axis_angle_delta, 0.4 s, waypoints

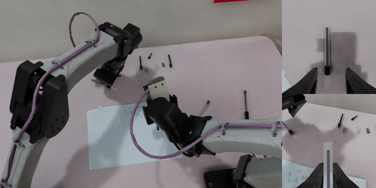R 281 -86 98, 83 21 -51, 26 -97 2, 11. L 392 59 57, 17 29 -94, 85 -53 -1, 34. Camera 2 -5 709, 43 -7 -90, -13 -99 2

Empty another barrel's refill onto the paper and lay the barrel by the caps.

right position: -0.8 -1.0 -0.5; rotation: -0.10 0.53 -0.84 5.4; gripper: 0.0
left position: 0.0 0.0 0.0; rotation: 0.76 -0.65 -0.05 0.1; gripper: 3.4
